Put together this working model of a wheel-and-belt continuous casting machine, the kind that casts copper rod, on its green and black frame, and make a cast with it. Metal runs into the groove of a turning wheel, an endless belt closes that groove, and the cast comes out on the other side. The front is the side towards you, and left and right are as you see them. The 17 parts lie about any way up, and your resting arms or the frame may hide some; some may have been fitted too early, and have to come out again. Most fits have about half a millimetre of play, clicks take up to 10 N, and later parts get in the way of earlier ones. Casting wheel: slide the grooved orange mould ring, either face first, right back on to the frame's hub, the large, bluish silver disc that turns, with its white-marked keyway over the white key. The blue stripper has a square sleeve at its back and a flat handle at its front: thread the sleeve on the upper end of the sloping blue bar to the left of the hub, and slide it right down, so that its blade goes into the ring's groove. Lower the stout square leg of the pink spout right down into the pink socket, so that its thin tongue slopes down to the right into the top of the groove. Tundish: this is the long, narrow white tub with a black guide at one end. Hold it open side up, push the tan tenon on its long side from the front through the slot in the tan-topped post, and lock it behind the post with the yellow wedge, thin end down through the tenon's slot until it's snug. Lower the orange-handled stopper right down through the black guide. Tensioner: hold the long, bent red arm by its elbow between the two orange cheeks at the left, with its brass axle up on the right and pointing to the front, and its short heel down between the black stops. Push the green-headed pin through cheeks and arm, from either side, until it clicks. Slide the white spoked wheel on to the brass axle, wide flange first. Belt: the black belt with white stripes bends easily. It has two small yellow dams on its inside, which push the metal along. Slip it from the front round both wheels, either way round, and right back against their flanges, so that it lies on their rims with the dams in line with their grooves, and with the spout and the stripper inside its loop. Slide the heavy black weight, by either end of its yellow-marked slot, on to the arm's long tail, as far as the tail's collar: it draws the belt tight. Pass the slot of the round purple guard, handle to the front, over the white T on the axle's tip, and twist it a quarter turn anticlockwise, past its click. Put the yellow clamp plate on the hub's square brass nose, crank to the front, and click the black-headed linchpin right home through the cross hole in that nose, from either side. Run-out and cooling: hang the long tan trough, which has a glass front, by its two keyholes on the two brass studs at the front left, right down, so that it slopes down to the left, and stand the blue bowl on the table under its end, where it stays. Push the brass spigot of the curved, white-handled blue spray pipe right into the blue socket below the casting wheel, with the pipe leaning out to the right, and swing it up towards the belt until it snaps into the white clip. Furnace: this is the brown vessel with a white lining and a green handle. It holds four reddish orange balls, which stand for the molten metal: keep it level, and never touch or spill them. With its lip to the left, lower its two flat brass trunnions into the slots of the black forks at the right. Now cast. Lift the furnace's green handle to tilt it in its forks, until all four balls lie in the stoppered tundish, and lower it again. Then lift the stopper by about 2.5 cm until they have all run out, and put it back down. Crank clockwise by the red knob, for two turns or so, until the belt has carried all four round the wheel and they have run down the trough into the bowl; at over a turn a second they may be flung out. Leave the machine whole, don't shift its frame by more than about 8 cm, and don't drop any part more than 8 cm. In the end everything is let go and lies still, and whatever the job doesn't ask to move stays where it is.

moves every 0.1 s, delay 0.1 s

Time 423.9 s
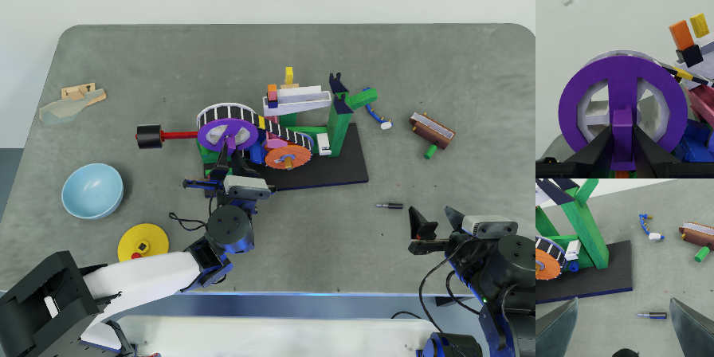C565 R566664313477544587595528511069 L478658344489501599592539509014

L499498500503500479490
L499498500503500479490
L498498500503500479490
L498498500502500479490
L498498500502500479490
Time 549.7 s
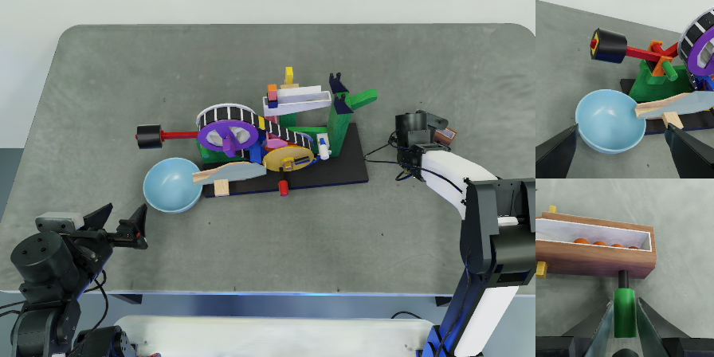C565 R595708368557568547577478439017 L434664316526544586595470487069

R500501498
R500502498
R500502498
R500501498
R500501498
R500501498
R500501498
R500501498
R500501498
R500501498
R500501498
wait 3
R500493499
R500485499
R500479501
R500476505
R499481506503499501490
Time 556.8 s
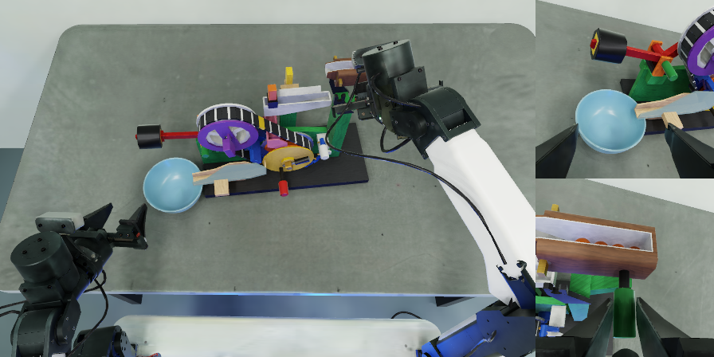C565 R544642360508569572598480508017 L434664316526544586595470487069

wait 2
R501501499500499499490
R502502497499499498490
R503503497
R503505497499500498490
R502504499
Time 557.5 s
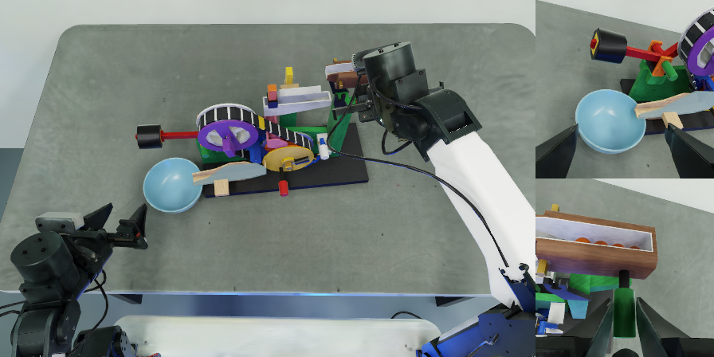C565 R545643359508570571597479510017 L434664316526544586595470487069

hold
hold
hold
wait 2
R502500501
R503500501
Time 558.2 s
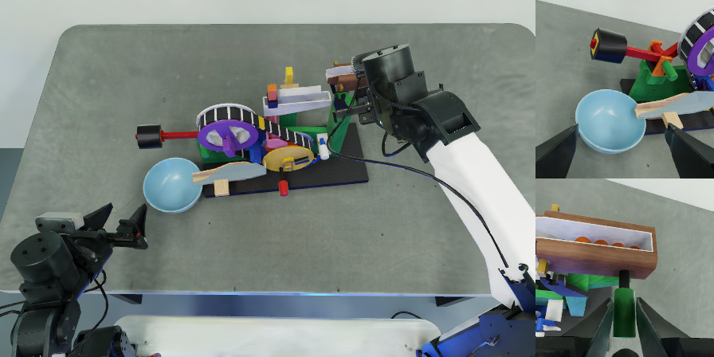C565 R545644359509570571597478510017 L434664316526544586595470487069

R503500500
R502500500
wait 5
R502501500
R503501499
R502501499
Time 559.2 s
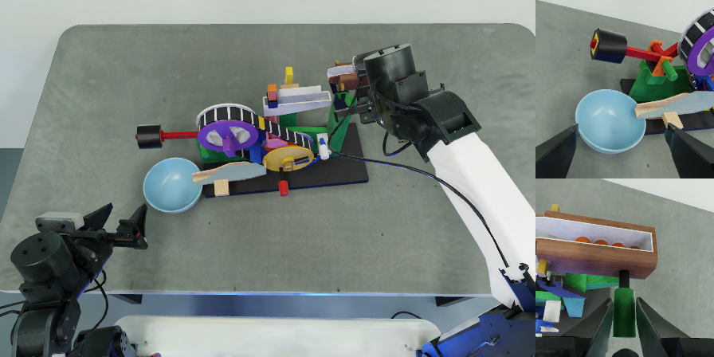C565 R546644359509570571597477509017 L434664316526544586595470487069

hold
hold
hold
hold
R499502500500499501490
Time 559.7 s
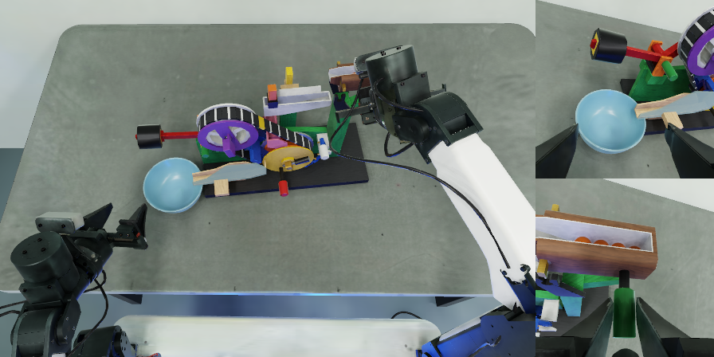C565 R546644359509569571597477509017 L434664316526544586595470487069

R499505500
R499507500
R500507501
R500506500
R500508500
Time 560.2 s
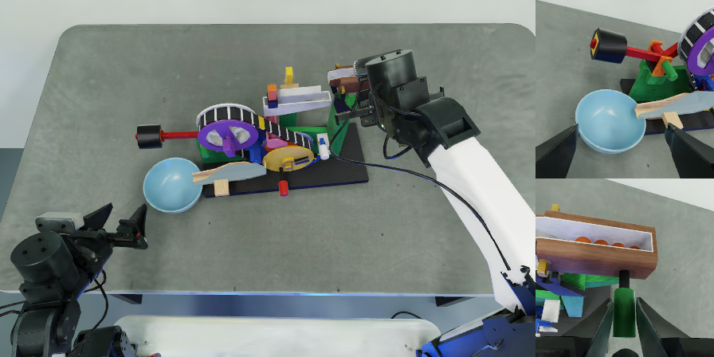C565 R546647360508569572597478510017 L434664316526544586595470487069

R499508500
R499507500
R499503500
R500500499
R500500499
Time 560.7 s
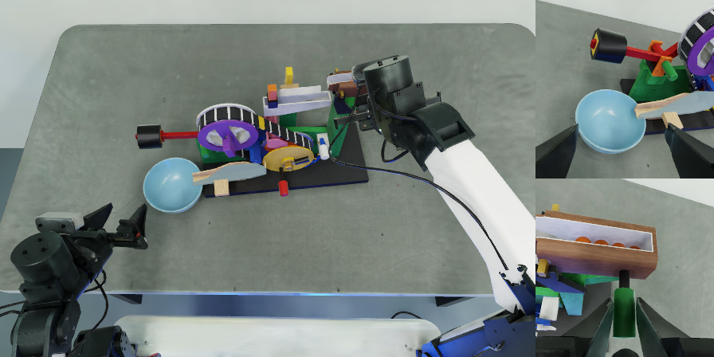C565 R546649360508570571597478510017 L434664316526544586595470487069

hold
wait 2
R500501500
R500504499
R500506499
R499507498498501500490
